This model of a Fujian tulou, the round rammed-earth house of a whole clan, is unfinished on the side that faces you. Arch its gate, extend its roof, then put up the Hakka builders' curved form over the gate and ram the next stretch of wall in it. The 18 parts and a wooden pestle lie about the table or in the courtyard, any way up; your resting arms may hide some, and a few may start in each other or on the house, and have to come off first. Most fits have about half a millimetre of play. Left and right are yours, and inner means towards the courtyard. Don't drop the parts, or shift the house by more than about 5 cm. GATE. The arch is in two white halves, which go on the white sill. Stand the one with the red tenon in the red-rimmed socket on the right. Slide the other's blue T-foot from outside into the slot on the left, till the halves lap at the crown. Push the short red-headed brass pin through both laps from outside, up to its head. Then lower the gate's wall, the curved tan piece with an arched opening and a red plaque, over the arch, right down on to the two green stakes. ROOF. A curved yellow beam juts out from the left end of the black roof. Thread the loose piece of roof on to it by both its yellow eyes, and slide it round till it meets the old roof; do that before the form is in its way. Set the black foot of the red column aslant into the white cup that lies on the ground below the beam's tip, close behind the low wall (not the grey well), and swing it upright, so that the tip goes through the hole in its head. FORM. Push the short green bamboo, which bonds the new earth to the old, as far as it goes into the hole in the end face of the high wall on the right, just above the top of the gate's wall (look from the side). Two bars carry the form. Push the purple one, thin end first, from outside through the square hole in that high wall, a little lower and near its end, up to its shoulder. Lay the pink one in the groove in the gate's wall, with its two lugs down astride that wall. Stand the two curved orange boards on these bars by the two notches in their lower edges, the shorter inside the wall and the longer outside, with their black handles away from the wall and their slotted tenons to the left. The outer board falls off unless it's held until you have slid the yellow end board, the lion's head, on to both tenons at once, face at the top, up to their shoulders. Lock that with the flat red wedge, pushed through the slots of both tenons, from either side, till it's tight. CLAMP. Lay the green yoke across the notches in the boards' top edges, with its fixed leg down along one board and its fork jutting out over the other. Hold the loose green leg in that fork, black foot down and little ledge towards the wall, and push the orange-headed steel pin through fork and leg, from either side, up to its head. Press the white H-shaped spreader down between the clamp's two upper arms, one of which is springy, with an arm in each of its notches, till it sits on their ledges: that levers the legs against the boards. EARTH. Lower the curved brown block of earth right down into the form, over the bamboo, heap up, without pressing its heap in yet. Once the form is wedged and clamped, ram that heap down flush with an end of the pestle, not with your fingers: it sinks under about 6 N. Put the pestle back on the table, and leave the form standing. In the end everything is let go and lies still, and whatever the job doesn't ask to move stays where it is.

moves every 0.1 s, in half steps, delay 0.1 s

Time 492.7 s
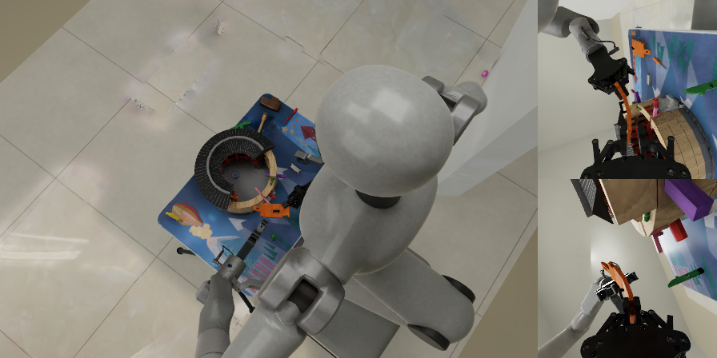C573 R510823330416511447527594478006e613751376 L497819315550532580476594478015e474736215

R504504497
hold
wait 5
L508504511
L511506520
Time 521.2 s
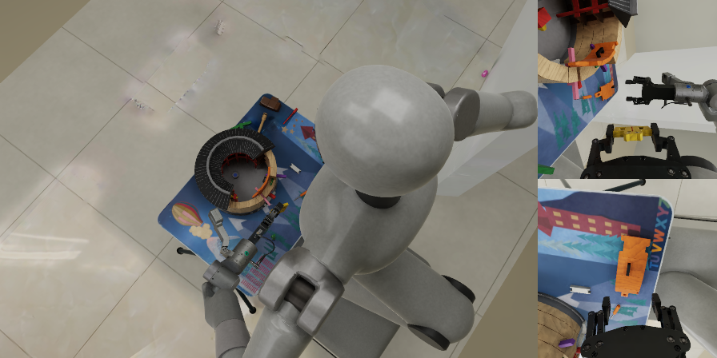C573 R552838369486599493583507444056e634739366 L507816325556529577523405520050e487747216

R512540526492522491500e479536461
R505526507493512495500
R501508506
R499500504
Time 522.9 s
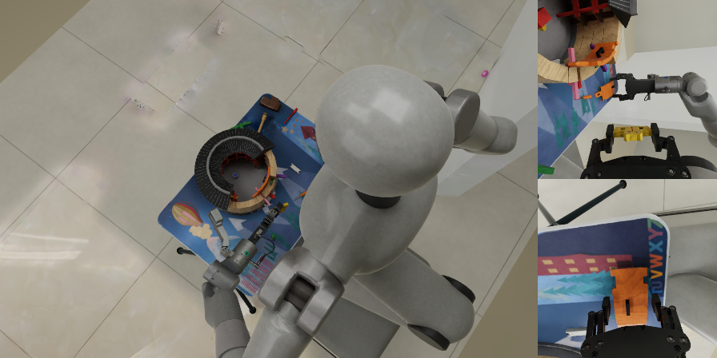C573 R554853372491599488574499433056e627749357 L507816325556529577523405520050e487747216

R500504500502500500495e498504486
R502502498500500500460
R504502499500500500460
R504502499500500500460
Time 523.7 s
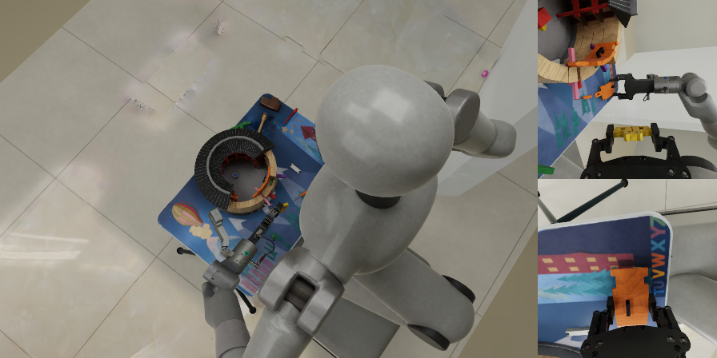C573 R553853372490599489575500433045e627749355 L507816325556529577523405520050e487747216

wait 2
R489482496505498505490
R476462490510498513490
R450454478522496533490
R434456470532494547490
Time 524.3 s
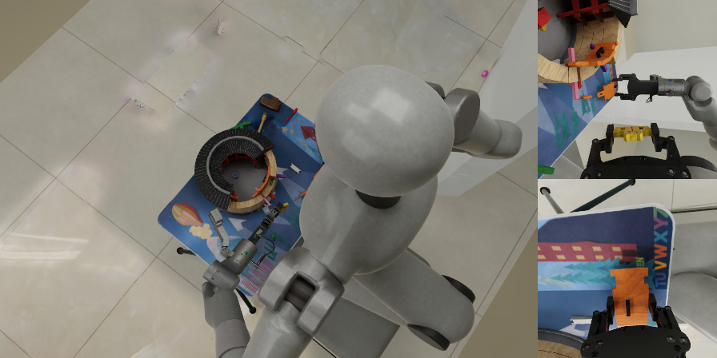C573 R550849371483598495575510435045e630747353 L507816326556529577523405520050e487747216

R436460456533492553490
R438464453533490555490
R442468455535492555490e515478429
R444472456535492555490e497494434
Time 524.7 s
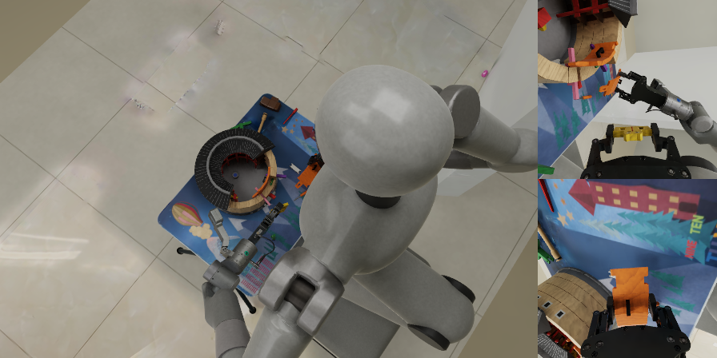C573 R535840366445582519566555449045e636741342 L507816326556529577523405520050e487747216

R447474458535494555490
R446476464535494553490
R446478468532492547490
R445478475529492544490
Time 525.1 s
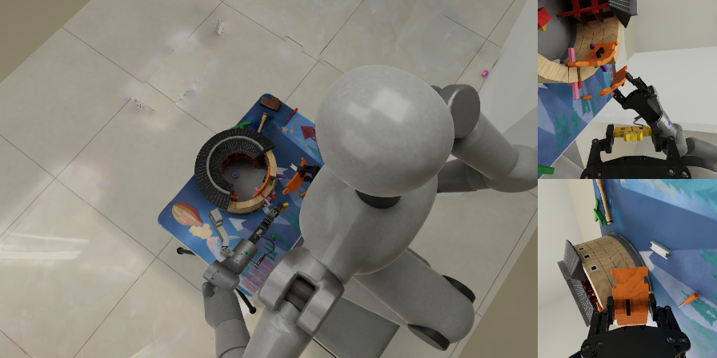C573 R525833359418547533539588471045e633743332 L507816326556529577523405520050e487747216

R450480478525494539490
R450484480522496533490
R450484482519496529490
R448482482519496529490
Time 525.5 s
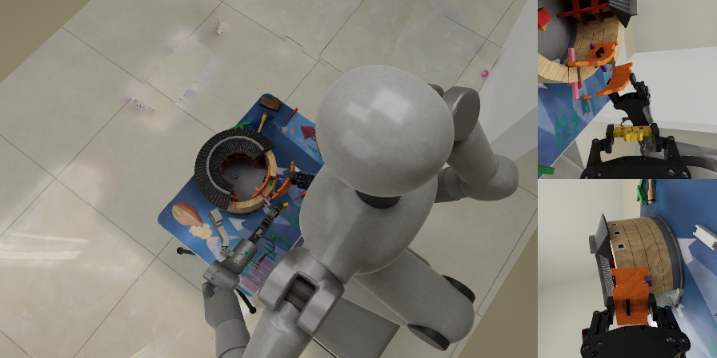C573 R516829354408518535515598490045e622751330 L507816326556529577523405520050e487747216

R449500486516498522490
R450518490510498514490
R467512495506500509490
R484502501
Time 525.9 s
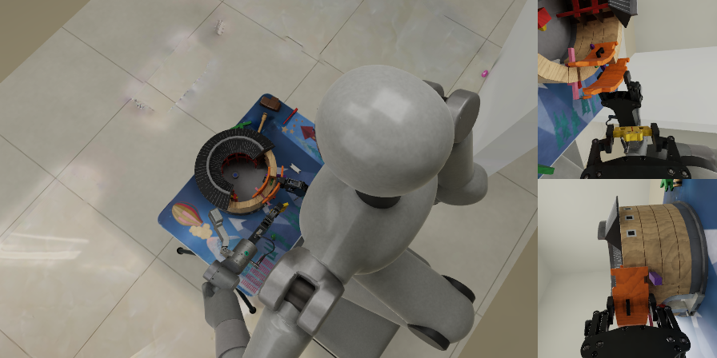C573 R508830352406502534502600499045e610759330 L507816326556529577523405520050e487747216

R494498501
R494496503
R494494503
R494494503
R494496501
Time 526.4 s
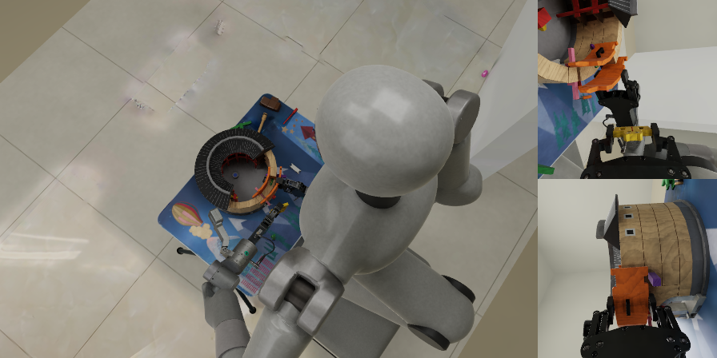C573 R507830351406501534501600500045e607760330 L507816326556529577523405520050e487747216

R496498501
hold
hold
hold
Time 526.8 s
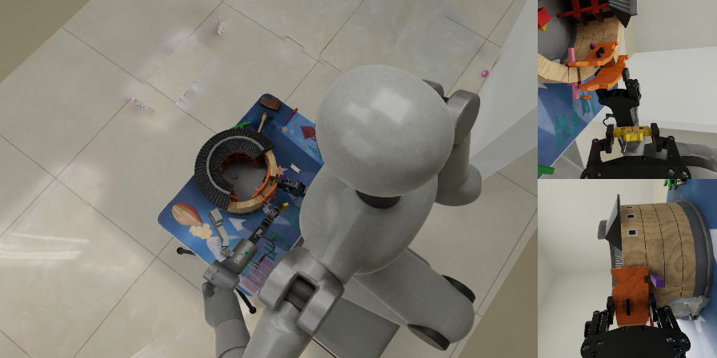C573 R506830352406500535500600500045e607760330 L507816326556529577523405520050e487747216

R500500500
R498502498
R494504501
R490504504
R492506503
R496510501e491506518
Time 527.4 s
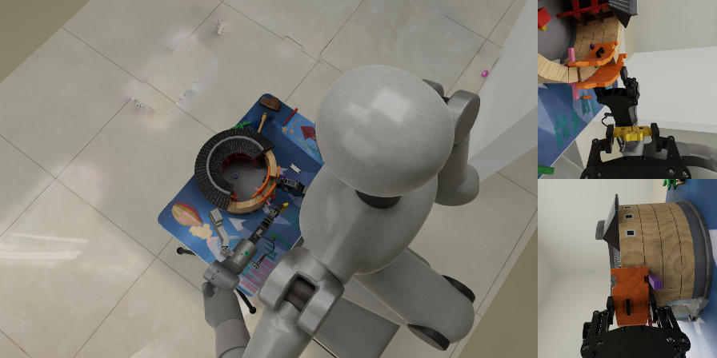C573 R506831352406500534500600500045e606760330 L507816326556529577523405520050e487747216

R498508500e495506517
R498502498
hold
hold
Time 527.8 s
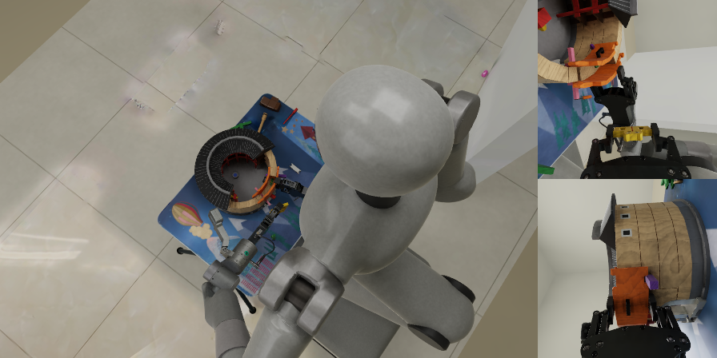C573 R505832352406500535500600500045e604761332 L507816326556529577523405520050e487747216

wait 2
R500504500
R498508500
R498506500
R498504502
hold
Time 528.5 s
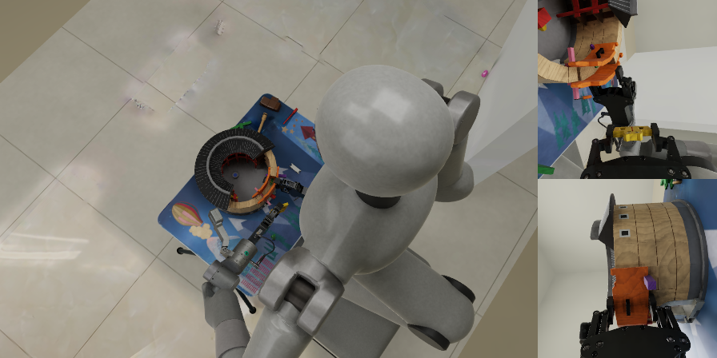C573 R505832352406500534500600500045e604762333 L507816326556529577523405520050e487747216

hold
L488494504505512515490
L479488509509526529490
L468484515513538542490
L466490518514544550490
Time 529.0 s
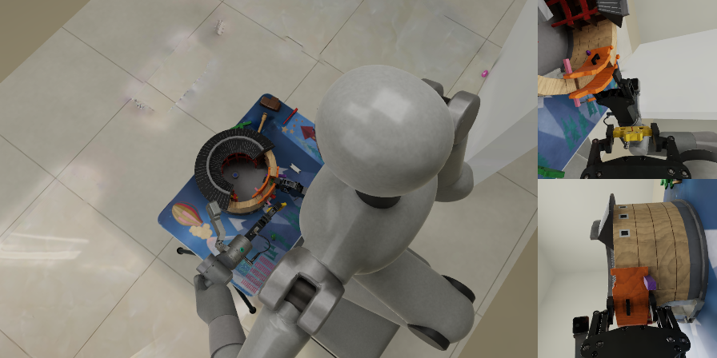C573 R505832352406500534500600500045e603762333 L504816326561535571538408512050e483746218

L466494518517546552490
L468500517517546552490
L470506515515546552490
L472506515517548552490
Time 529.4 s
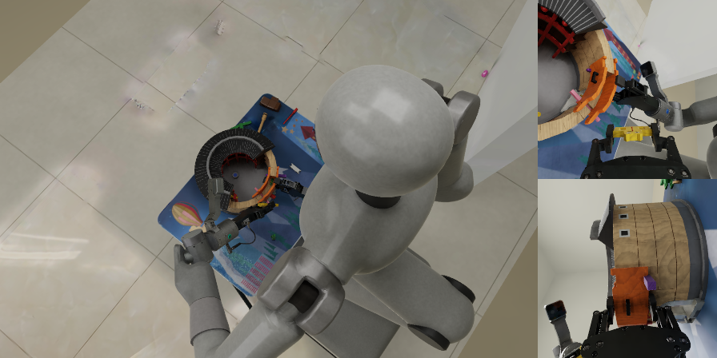C573 R505833352406500534500600500045e603762333 L497816329565553555570430485050e473744225

L476508516517548552490
L476512516517548552490
L480516513516548550490
L480520511514548550490
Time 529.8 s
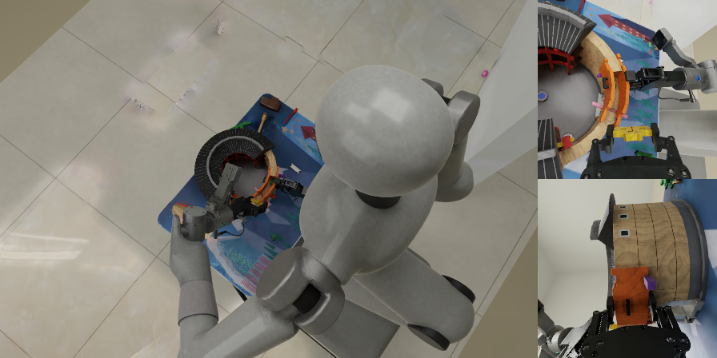C573 R505832352406500534500600500045e603762333 L491819332557571541580463453050e465742233

L484524511514544548490
L488526512514542546490
L498536511509530533490
L508542511505520519490
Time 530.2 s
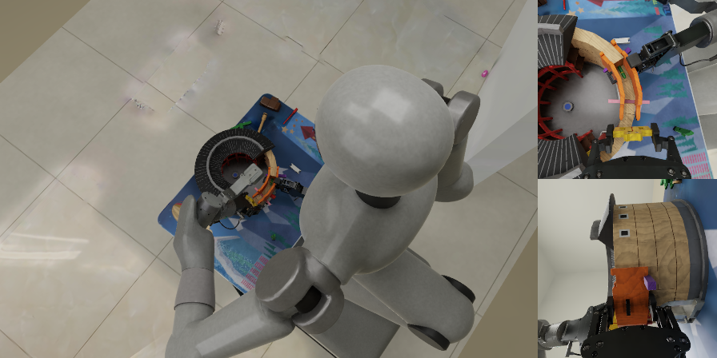C573 R505833352406500534500600500045e603762333 L487825334541585534569495428050e461741238

L507530503501510508490
L504510501
hold
hold
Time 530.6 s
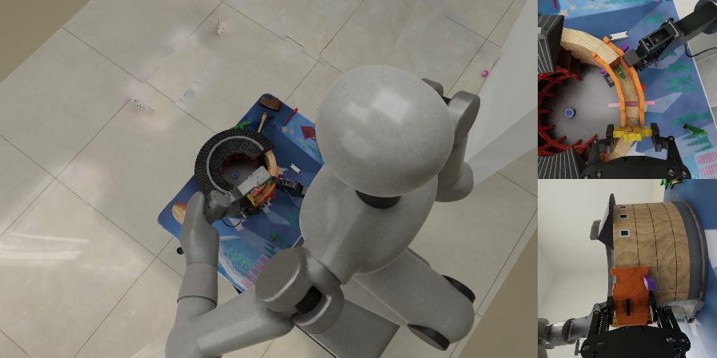C573 R505833352406500534500600500045e603762333 L488829335538587533565500424050e461742241

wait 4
L502502500
L507502503
L509502505
L511502506
L511502506
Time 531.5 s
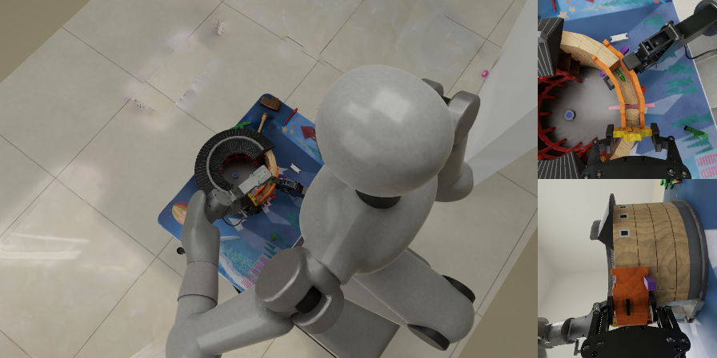C573 R505833352406500534500600500045e603762333 L489829336538587532565500424050e461742242

L509502503
L506502501
L506502501
L506502501
L506502501
L506502501
L506502501
L504502501
L504502501
L504502501
L504502501
L504502501
L504502499
L509502505
L514502510501500496490
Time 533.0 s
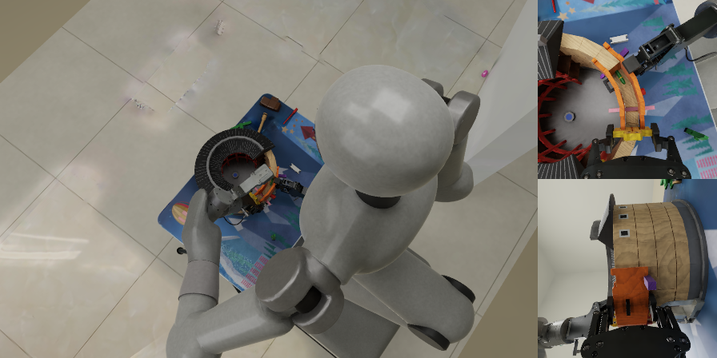C573 R505833352406500534500600500045e603762333 L489829337538587532565500424050e462743242

L516502512
L514502510
L516502510
L511502506
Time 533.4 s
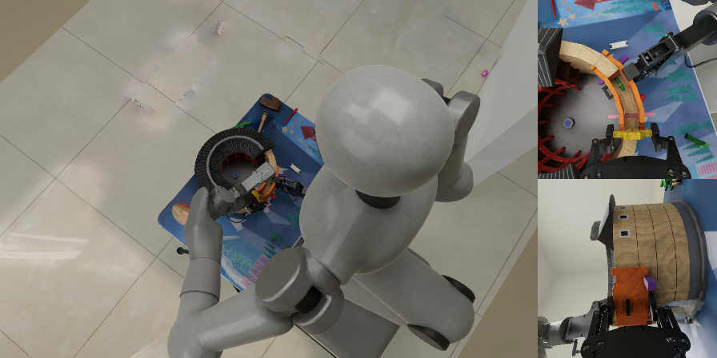C573 R505833352406500535500600500045e603762333 L492830338540586533564499424050e462744244

L511502506
L509502505
L507502503
L507502503
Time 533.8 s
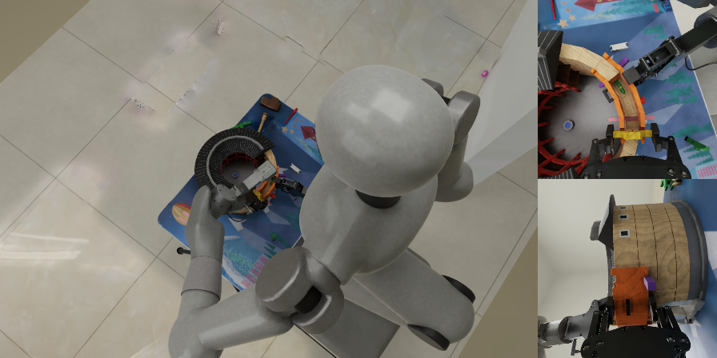C573 R505833352406500535500600500045e603762333 L492830339539586533565499424050e462744244

L507502503
L507502503
L507502503
L507502503
L507502503
L507502503
L507502503
L507502503
L507502503
L507502503
L507502503
L502502500505500495490
L500502498509500490490
L495502495509496490490
L487502492507496491490
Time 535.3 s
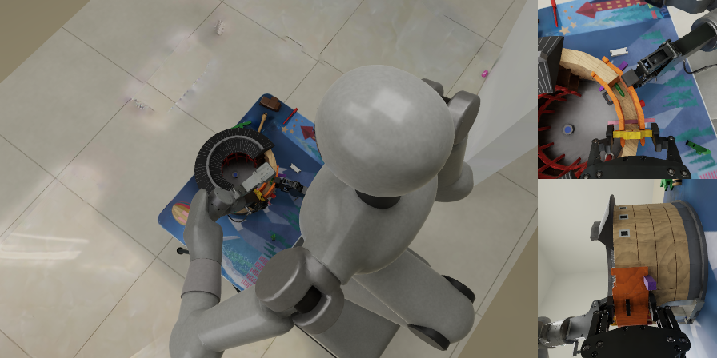C573 R505833353406500535500600500045e603762333 L493830339543583536564500423050e463744243

L487502492505496491490
L489502494
L493502495
L493502495
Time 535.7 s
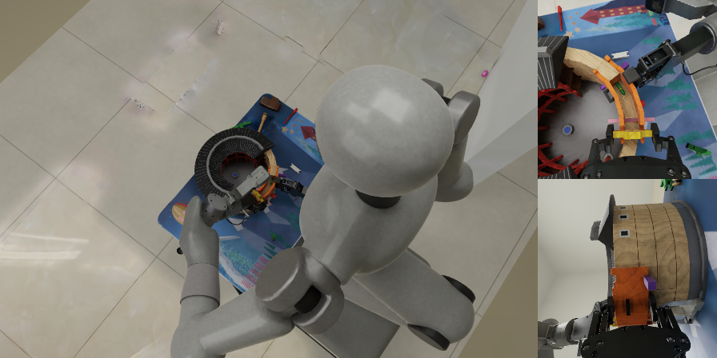C573 R505833353406500535500600500045e603762333 L492830339547579539565499424050e463744241

L493502497
L495502497
L495502497
L496502499
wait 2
L500500500
L502500502
L505502503
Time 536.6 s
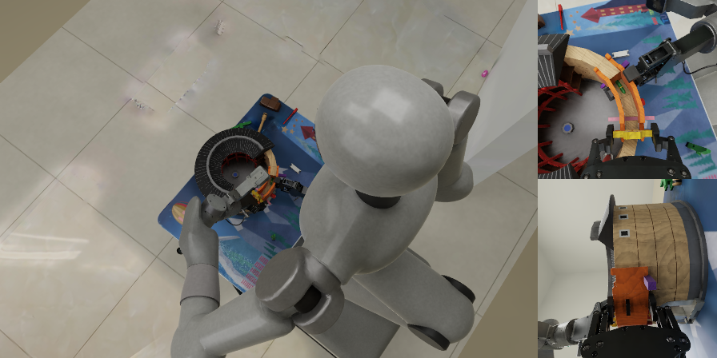C573 R505833353406500535500600500045e603762333 L492830338546579539566499425050e463744241

L507502505
L507502507
L508502509
L510500509
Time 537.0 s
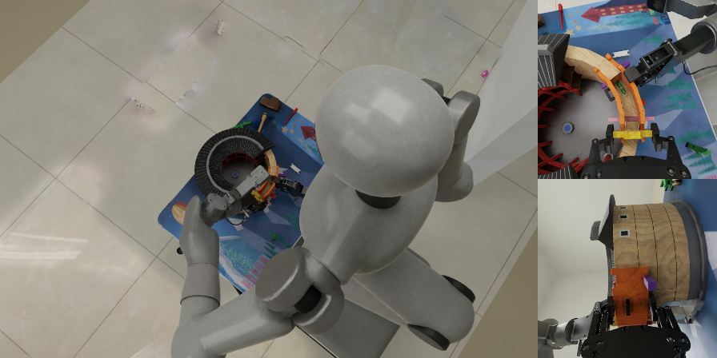C573 R505833353406500535500600500045e603762333 L492830339546580539566499425050e463744241

L510500509
L511500508
L512500510
L511500508
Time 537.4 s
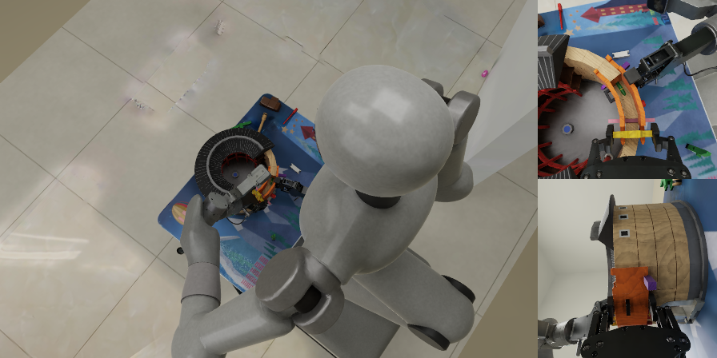C573 R505833353406500535500600500045e603762333 L492830339546580539566498425050e464745242

L510500509
L510500509
L510500509
L510500509
L510500509
L510500509
L510500509
L510500509
L510500509
L509500507
L509500507
L510500509
L507500505507500495490
L502502502509500492490
R499502496 L500502500507500493490
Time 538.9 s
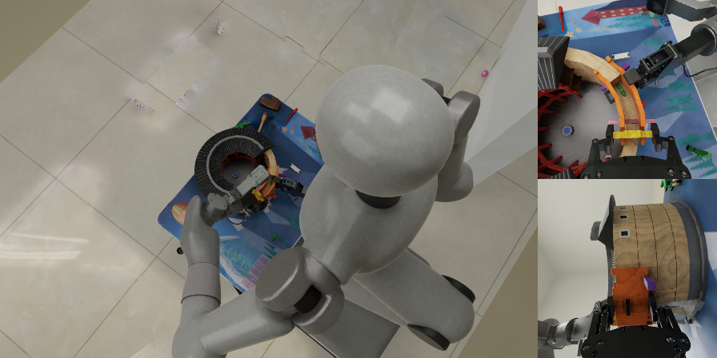C573 R505833353406500535500600500045e603762333 L493830339548578540566499425050e464745241

R499502496 L497502496505500493490
L493504495505500493490
L491504493505500493490
L493504495
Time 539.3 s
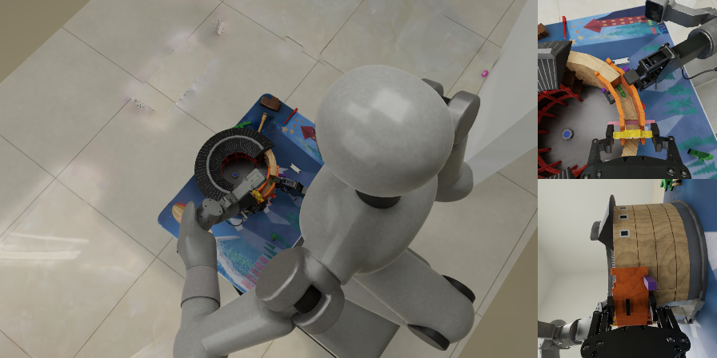C573 R505833353406500535500600500045e603762333 L492830339552574544565499424050e464745241

L495504497
L495504497
L495504497
L495504497
L495504497
L495504497
L495504497
L495504497
L495504497
L495504497
L495504497
L495504497
L498502498502498498490
L500500500
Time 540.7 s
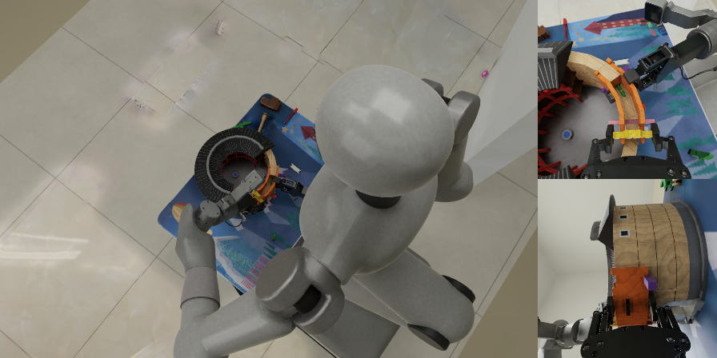C573 R505833353406500535500600500045e603762333 L492830339553573544565499424050e464745240

L504500501503498495490
L507498503505500495490
L507500505
L507502507
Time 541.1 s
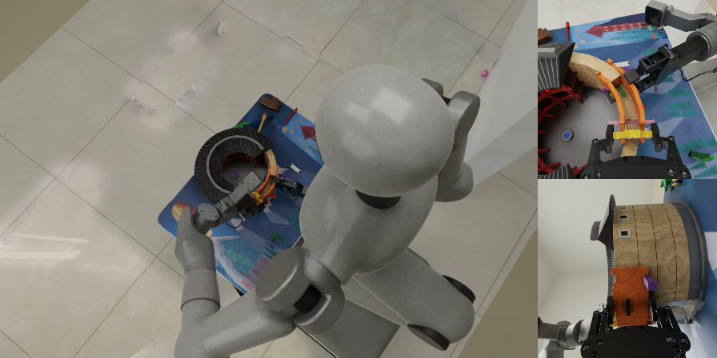C573 R505833353406500535500600500045e603762333 L492830339554570546566499425050e465745240

L508500509
L508500511
L508498511
L510496509
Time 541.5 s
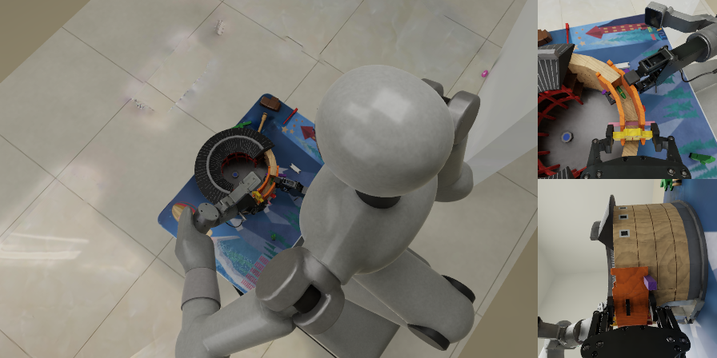C573 R505833353406500535500600500045e603762333 L493830339555570546566498425050e465746240

L512498510
L512498510
L512498510
L512498510
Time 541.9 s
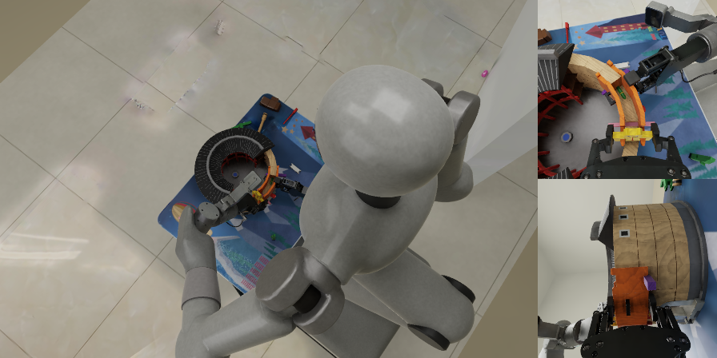C573 R505833353406500535500600500045e603762333 L493830339554570546566498425050e465746240

L512498510
L512498510
L512498510
L512498510
L512498510
L512498510
L512498510
L512498510
L512498510
L512498510
L512498510
L507498507505500495490
L503498504507500493490
L500498502507500491490
L498496498507500493490
L495496497507500493490
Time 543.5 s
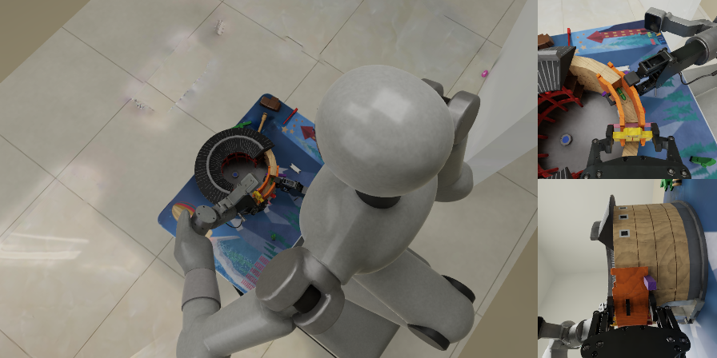C573 R505833353406500535500600500045e603762333 L493830339557566548566498425050e466746240

L493496495509500492490
L496496499505500495490
hold
L501496504
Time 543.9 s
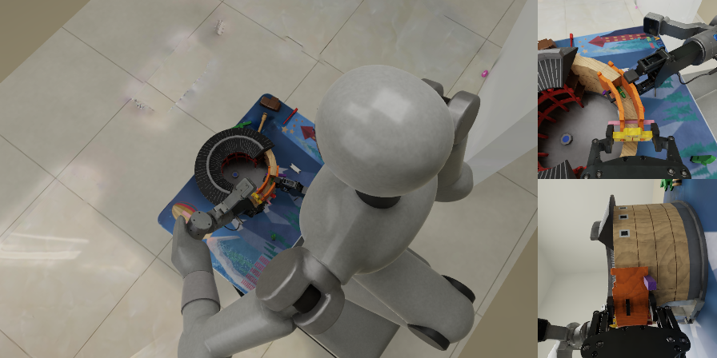C573 R505833353406500535500600500045e603762333 L491830338560562551566498425050e466746240

L501496504
L501496504
L501498504
L501498504
L500498502
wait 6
L504498501502500498490
L506498501
L507500505
L507502507
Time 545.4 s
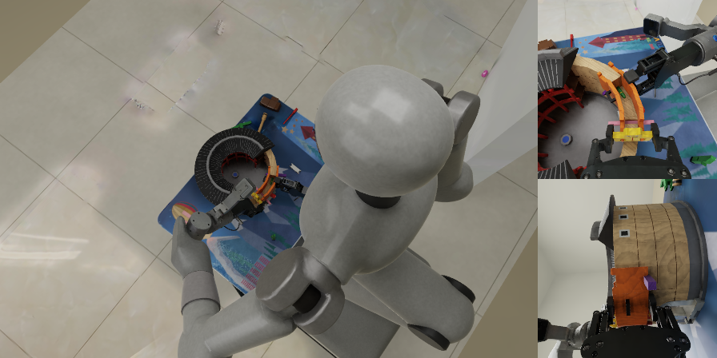C573 R505833353406500535500600500045e603762333 L492829338560561551566498425050e466747240

L505500507
L503500506
L503498506
L503496506
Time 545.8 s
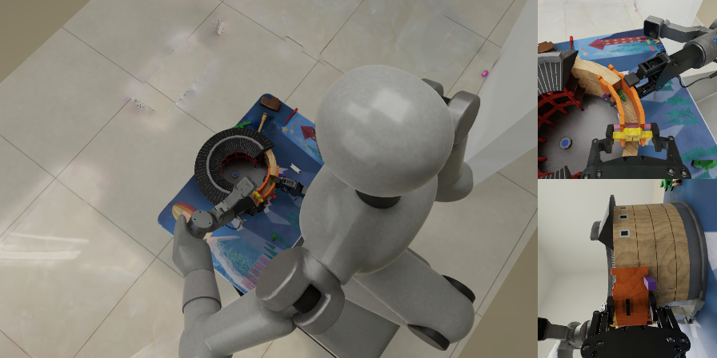C573 R505833353406500535500600500045e603762333 L493830339561561551566498425050e466747241

L505496505
L505494505
L507496505
L507498507
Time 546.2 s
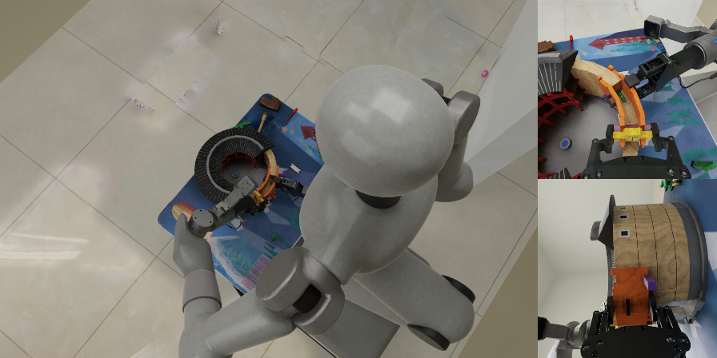C573 R505833353406500535500600500045e603762333 L493830340560562551566498425050e466747241

L507498505
L505498505
L505498503
L505498503
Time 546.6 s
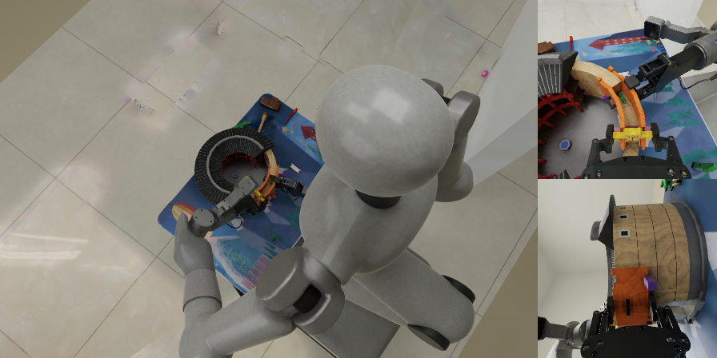C573 R505833353406500535500600500045e603762333 L493829340560561551566498425050e467747241

L505498503
L505498503
L503498504
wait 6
L505498503
L507498507
L507498505
L505498503
L505498503
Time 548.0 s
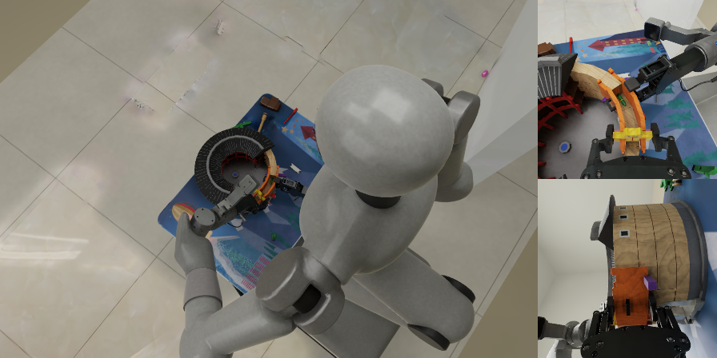C573 R505833353406500535500600500045e603762333 L494829341560561551566498425050e467748241

L505498503
L505498503
L505498503
L505498503
L505498503
R499502496 L505498503
L505498503
L505498503
L505498503
L505498503
R500500498498498500514 L502500502502500500514
R500500500500500500500 L500500500
R500500500500500500510 L500500500500500500510
L497508492
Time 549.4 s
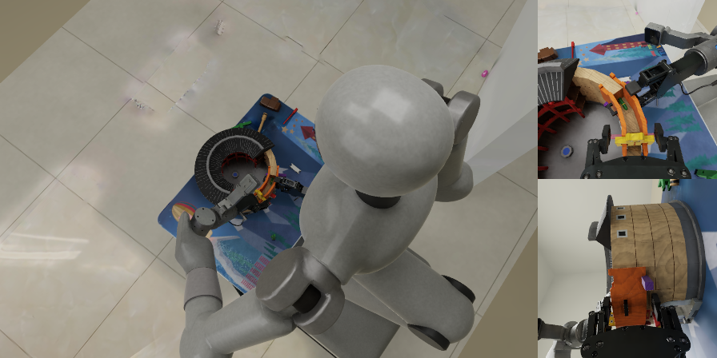C573 R505833353406501535501600499056e603762333 L495828342561560552566499425060e467748242

R500496500 L497508492
R500496500 L497508492
R500496498 L497508492
R524496496506494499500 L496484490
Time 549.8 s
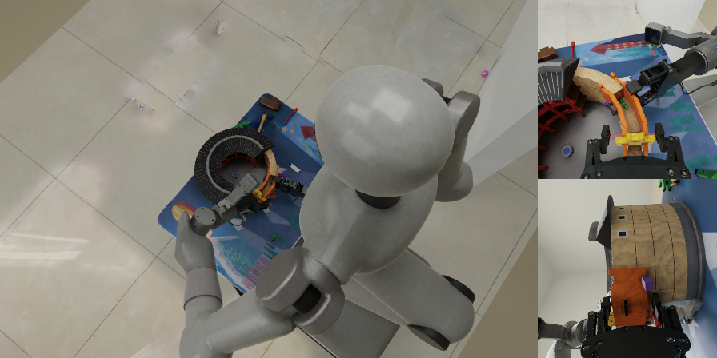C573 R505833353406500535500600500056e604761333 L495829342561560552566499425061e467747241

R548496494510490496500 L495462493
R573496514525476490462 L482440487
R580494531538462486462 L470430479
R559500563546456482473 L464438476
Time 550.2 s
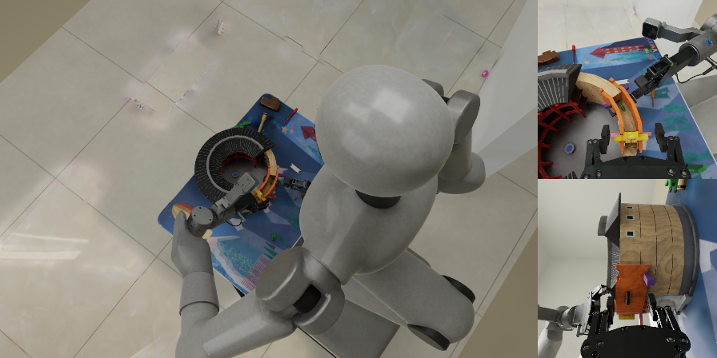C573 R514832354403501523504599512036e611759339 L493820339561561551565498424061e465744237

R531502576548452482492 L468448477
R504502586550452484500 L480472487
R496504586550452484500 L489490496
R491504579548452484500
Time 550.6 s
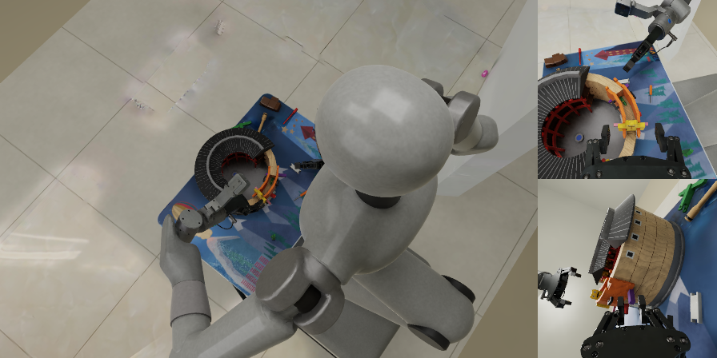C573 R520834368401512491506588547019e618754361 L489812336561561551566498425061e463739232

R491504579548452484500
R491504579550452484500
R493504580550452484500
R499506579548452484500
